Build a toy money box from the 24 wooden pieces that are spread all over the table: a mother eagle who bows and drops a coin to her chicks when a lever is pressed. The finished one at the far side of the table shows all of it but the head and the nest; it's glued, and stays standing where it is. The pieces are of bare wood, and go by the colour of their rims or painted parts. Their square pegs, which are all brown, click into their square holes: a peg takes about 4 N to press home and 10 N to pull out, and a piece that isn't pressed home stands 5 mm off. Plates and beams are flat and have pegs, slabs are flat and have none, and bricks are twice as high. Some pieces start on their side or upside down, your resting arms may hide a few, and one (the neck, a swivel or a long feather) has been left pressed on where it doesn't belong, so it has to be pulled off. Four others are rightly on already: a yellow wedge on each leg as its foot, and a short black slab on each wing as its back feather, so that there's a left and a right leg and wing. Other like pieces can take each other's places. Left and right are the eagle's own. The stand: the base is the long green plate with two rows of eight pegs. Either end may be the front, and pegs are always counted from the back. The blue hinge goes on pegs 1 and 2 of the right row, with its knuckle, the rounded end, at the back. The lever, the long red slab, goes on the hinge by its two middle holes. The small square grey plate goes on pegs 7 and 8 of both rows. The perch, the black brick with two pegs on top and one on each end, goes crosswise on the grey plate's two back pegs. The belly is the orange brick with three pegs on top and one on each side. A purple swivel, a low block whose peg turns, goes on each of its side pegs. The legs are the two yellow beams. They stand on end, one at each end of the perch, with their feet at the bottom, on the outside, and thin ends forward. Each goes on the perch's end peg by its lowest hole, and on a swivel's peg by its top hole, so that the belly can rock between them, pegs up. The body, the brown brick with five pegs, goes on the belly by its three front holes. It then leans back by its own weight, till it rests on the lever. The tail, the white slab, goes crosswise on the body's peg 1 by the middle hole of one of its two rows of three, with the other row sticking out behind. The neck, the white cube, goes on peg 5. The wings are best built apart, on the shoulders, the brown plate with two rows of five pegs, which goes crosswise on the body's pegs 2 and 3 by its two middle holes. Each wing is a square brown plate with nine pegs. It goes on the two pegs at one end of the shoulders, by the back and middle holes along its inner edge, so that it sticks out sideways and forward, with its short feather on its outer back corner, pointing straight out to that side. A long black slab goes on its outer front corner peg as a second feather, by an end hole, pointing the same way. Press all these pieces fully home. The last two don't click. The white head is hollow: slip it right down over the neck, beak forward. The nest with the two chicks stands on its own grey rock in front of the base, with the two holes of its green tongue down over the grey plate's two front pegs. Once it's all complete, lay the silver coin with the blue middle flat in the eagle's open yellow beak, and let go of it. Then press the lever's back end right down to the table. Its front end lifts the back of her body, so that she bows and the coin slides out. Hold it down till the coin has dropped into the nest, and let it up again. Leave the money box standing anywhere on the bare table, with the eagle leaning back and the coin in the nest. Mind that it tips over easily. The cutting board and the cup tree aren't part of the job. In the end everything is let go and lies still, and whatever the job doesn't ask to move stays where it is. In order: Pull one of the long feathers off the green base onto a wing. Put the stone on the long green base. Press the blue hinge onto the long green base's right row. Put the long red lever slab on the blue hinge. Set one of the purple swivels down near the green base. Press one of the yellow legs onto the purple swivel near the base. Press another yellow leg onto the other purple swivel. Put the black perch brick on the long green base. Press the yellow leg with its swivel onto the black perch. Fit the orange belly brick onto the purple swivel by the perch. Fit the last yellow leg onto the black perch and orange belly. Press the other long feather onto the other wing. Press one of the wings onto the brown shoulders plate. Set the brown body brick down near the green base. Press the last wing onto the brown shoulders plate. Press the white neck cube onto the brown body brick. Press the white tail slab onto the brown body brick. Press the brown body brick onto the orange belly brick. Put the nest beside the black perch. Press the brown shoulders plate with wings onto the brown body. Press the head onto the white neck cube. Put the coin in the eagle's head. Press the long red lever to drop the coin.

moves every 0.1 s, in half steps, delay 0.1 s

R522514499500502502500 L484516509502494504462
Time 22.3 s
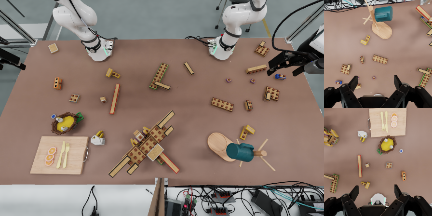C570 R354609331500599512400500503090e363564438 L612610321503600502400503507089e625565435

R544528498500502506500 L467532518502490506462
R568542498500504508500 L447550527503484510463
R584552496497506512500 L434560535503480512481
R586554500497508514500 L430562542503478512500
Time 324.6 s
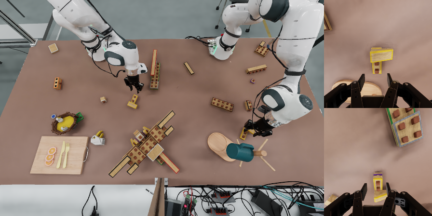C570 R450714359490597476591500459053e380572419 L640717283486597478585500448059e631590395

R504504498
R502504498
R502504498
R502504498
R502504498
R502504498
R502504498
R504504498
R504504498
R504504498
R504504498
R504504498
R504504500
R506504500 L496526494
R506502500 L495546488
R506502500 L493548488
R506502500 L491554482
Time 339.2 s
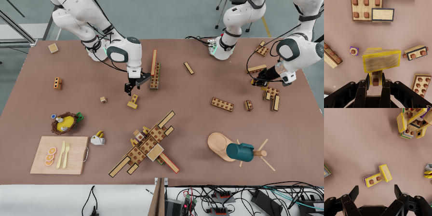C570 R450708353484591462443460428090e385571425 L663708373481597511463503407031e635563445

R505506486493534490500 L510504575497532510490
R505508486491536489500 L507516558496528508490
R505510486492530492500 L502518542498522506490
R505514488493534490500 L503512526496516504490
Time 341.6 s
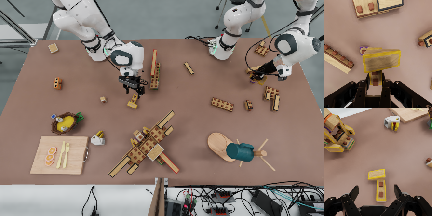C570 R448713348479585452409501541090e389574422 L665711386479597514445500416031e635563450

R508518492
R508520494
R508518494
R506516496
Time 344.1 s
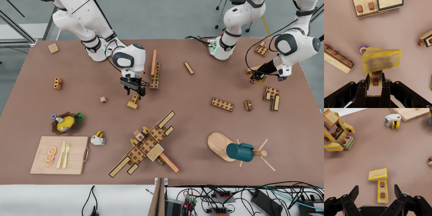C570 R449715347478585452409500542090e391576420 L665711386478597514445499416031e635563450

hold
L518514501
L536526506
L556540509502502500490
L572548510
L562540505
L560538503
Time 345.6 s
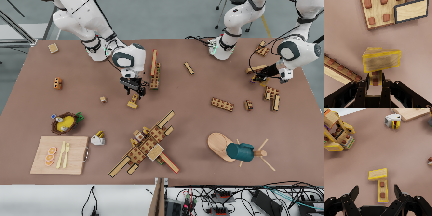C570 R449715347478585452409500542090e391576420 L678721389477596516444500417031e642566436

L522518499
L520518499
L518520499
L518516499
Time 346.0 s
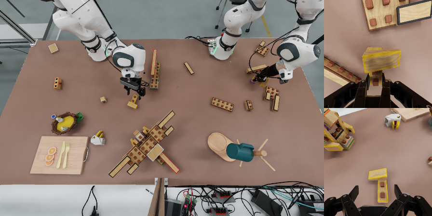C570 R449715347478585453409500542090e391576420 L679723389477596515444500417031e643567435

L518510499
L516506497
L516504497
L516504497
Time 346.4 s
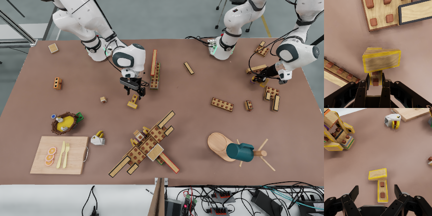C570 R449715347478585453409500542090e391576420 L679724389477596516445500417031e644567433

L516504497
L514504499
L510504501
L506502502
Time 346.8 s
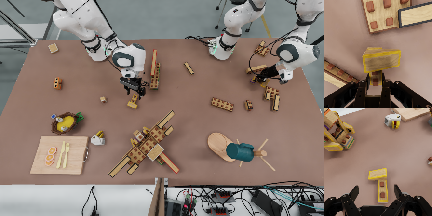C570 R449715347478585453409500542090e391576420 L680724389478596515445500417031e644567433

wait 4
L500500500
L500504500
L500504500
L498506500
L498506500
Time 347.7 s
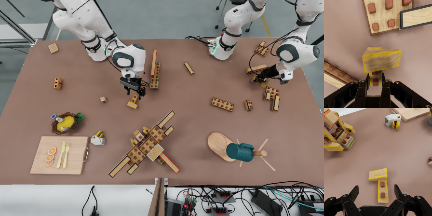C570 R449715346478585453409500542090e391576420 L681725389478597515445500417031e645568433

L498506500
L498504500
hold
L498504500
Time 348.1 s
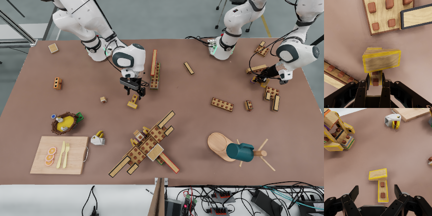C570 R449715346478585453409500542090e391576420 L681725389478597515445500417031e645568432

L498504500
L498506500
L498508500
L498508500
L498510500
L498512502
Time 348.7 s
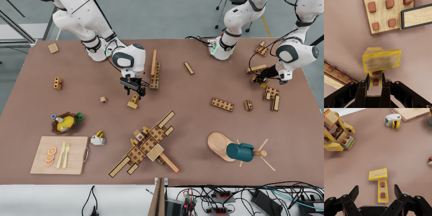C570 R449715346478585453409500542090e391576420 L681726389478597514445500417031e645568432

L498514504
L498514504
L498514504
L498514504
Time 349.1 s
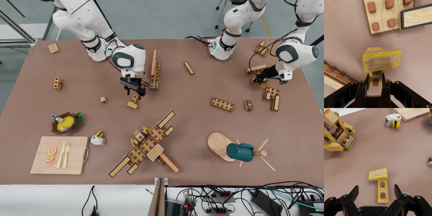C570 R449715346478585453409500542090e391576420 L681726389478597514445500417031e645568431

L496512504
L496506502
L496500500
L496500500
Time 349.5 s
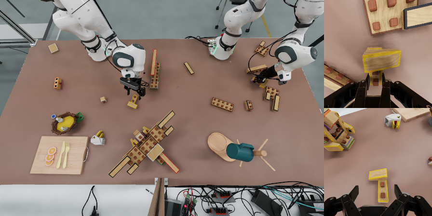C570 R449715346478585453409500542090e391576420 L681728389479597515445500417031e646569430

L496500500
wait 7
L498502500
L500506498
L500510500
L500514502502500500490
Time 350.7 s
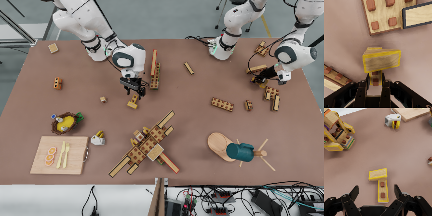C570 R449715347478585453409500542090e391576420 L681728389478597514445500417031e646569430

L500516504
L500518506
L504514504
L504514504
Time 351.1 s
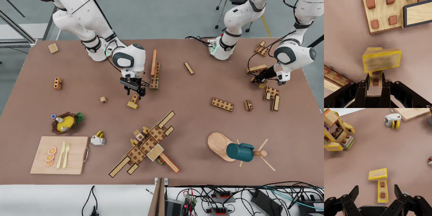C570 R449715347478585453409500542090e391576420 L680729389478596515445500417031e646569429

L504514504
L504514504
L504514504
L504514504
L504514504
L504514504
L502510502
L502506502
L500502500
L500500500
L500500500500500500522
L500500500500500500522
L500500500500500500522
L500498500500500500515
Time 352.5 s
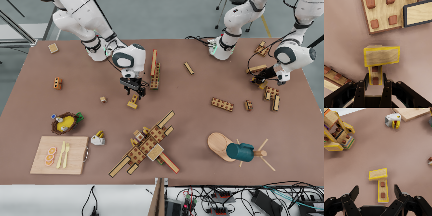C570 R449715346478585453409500542090e391576420 L680729389478596515445500417045e646569429

L502496500
L504496498
L504494498
L504494498
L504494498
L504494498
L504496498
L504490498
L506486498
L508474496
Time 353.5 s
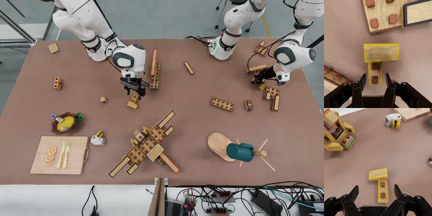C570 R449715347478585453409500542090e391576420 L680729389478596515445500417053e646569429

L508464496
L508450496
L510440499
L512430501
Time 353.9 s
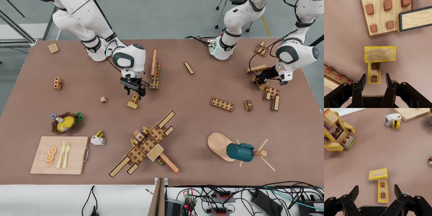C570 R449715347478585453409500542090e391576420 L681726388478597513445499416053e645568431

L514426501
L510444505
L508464508
L503482512506500498500
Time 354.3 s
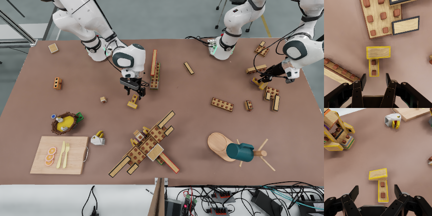C570 R449715347478585453409500542090e391576420 L683717385477597512445497417053e643566437

L503494514508500498500
L501498516508500498500
L503498514508500498500
L503496510
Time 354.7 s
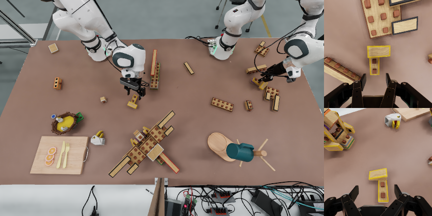C570 R449715347478585453409500542090e391576420 L683716386477597513444498417053e642565439

L504496506
L504496502
hold
hold
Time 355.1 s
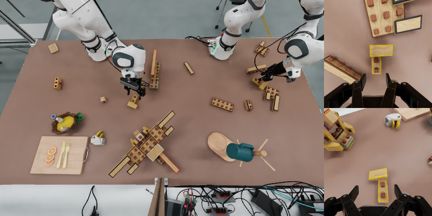C570 R449715347478585453409500542090e391576420 L683715387478596515445501417053e642565439

hold
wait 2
L495480490494506500506
L493460480490512499506
L480452459482524497506
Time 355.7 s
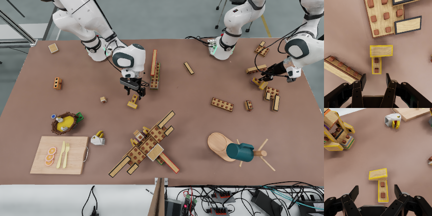C570 R449715347478585453409500542090e391576420 L684715387478596515444500417056e642565440

L467448440476536497500
L452458425472544495500
L442472421470548494500
L436486419468548492500
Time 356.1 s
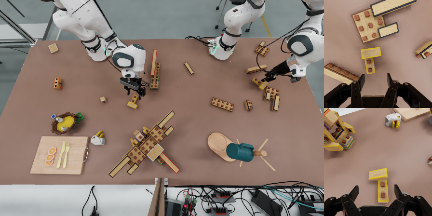C570 R449715347478585453409500542090e391576420 L682707379482598509433495426059e639564445

L434496418468548492500
L434502418468548492500
L434504418468548490500
L436506419468548490500
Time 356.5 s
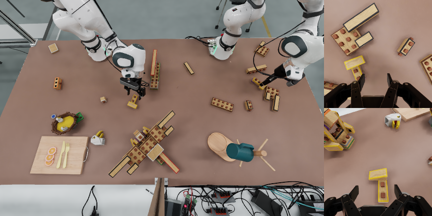C570 R449715347478585453409500542090e391576420 L675705367489599500417491445059e636563446

L436508421471546488500
L438510421473546489500
L442512423475546487500
L455516444480534491500
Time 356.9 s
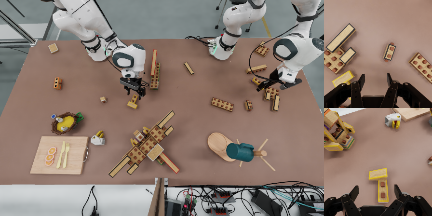C570 R449715347478585453409500542090e391576420 L669704356494599489407490464059e635563445

L463524450484530491500
L470532454487528489500
L472534457487526489500
L474534463488522491500
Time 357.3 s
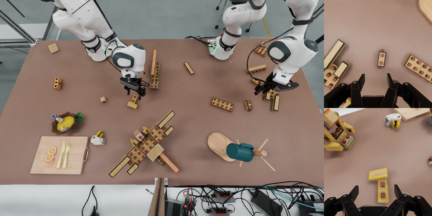C570 R449715347478585453409500542090e391576420 L663704347498598481402494483059e634564442

L477538473490518493500
L485538479492514496500
L489538483494512496500
L491538486494510496500
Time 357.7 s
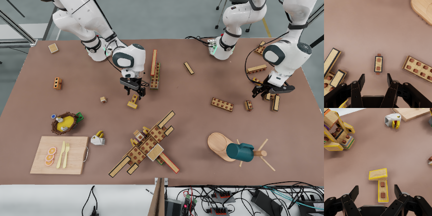C570 R449715347478585453409500542090e391576420 L661706343499597477400497491059e634565438

L491536486494510496500
L491536486494510496500
L491536486496510496500
L493530490496508496500
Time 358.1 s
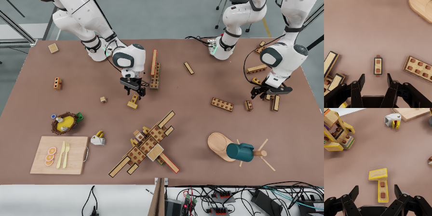C570 R449715347478585453409500542090e391576420 L660709342500597475400498495059e634565435

L493524490498504496500
L494520492
L494518492
L496516492
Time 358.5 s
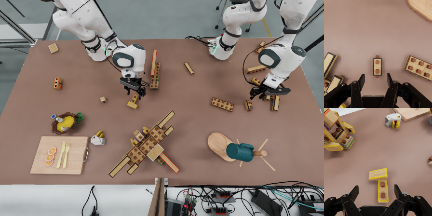C570 R449715347478585453409500542090e391576420 L660711341500597475400499497059e634566433

L498516492
L498516494
L498514496
L500508498
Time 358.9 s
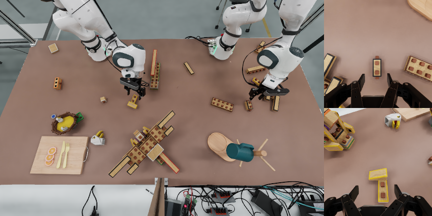C570 R449715347478585453409500542090e391576420 L659712341501597475400500497059e634566431

hold
L504496498
L504494498
L502494500
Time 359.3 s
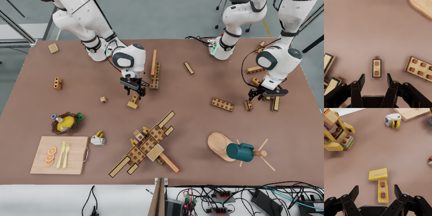C570 R449715347478585453409500542090e391576420 L659713340501597474400500497059e634567430

L498496502
L496498504
L496498504
L498498504
L498498504
L498498504
L498498504
L498498504
L498498504
L498498504
L500496502
L500496502
L498522494
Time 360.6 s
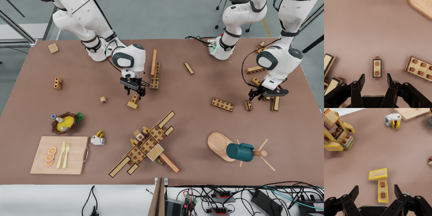C570 R449715347478585453409500542090e391576420 L660713340501597475400500497059e634567430

L499542490
L499546488
L501558480500502498500
L509562476
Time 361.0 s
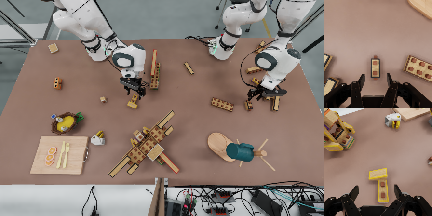C570 R449715347478585453409500542090e391576420 L658714341499597474400499497059e634567429

L513560473
L515554475
L515548475
L513542477
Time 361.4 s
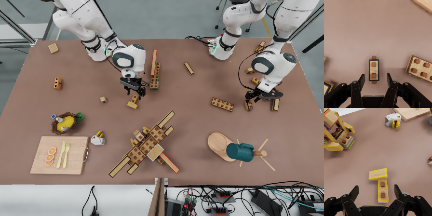C570 R449715347478585453409500542090e391576420 L658721339499597475400499499059e635570422

L511538479
L511536481
L511536481
L511536481
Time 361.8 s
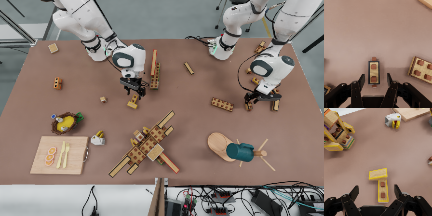C570 R449715347478585453409500542090e391576420 L658724338499597475400499499059e636572418

L509532482
L509528484
L509522486
L509520486
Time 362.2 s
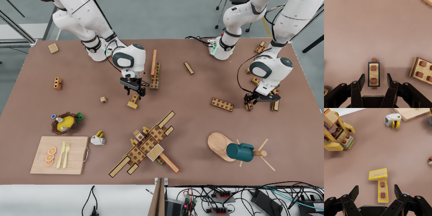C570 R449715347478585453409500542090e391576420 L658726338499597475400499499059e637573416

L509518486
L509518486
L509518490
L506516492
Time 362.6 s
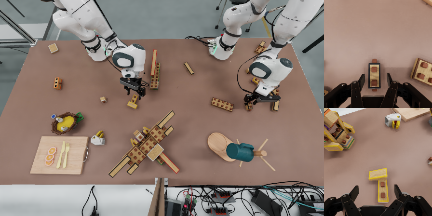C570 R449715346478585453409500542090e391576420 L658727337500597474400500498059e638574415

L504510496
hold
L498496500
L498492502
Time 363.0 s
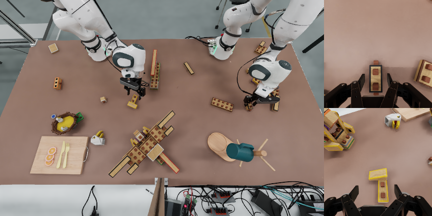C570 R449715347478585453409500542090e391576420 L659729336500597475400500498059e639576413

L498492502
L498492502
L498492502
L498492502
L498492502
L498494504
L498494504
L498498506
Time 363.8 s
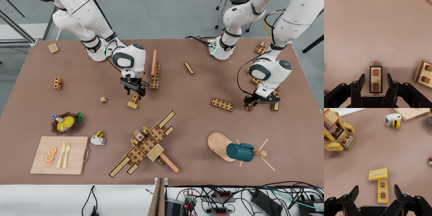C570 R449715347478585453409500542090e391576420 L659728335501597474400500498059e639575413

L496500508
L496500508
L496502508
L496500508
L498500506
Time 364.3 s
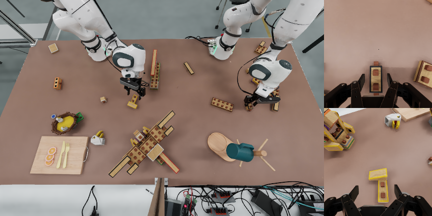C570 R449715347478585453409500542090e391576420 L659728335501597474400500498059e639575413

L498498504
L500498502500500500460
L500500500500500500460
L500500500500500500460
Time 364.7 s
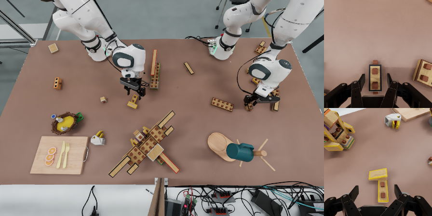C570 R449715347478585453409500542090e391576420 L659728336500597474400500498049e638575413

L500502500500500500460
L500502500500500500468
L500502500500500500468
L500502500500500500468
